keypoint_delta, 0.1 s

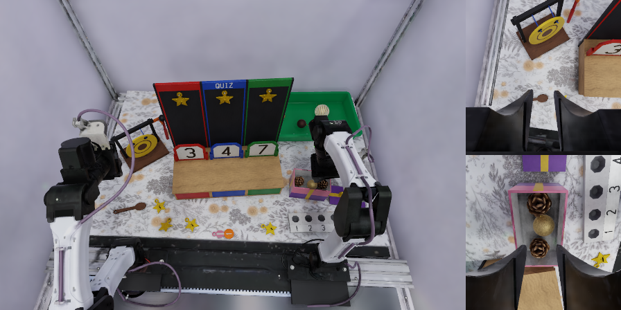R 303 854 425, 35 93 -6, -12 -2 -99, 40. L -344 696 387, -9 58 81, 99 1 10, 28. Camera 999, 0 86 51, 100 -1 0

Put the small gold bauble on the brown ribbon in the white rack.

R501507503504497506501499497 L500500500504500501495500500
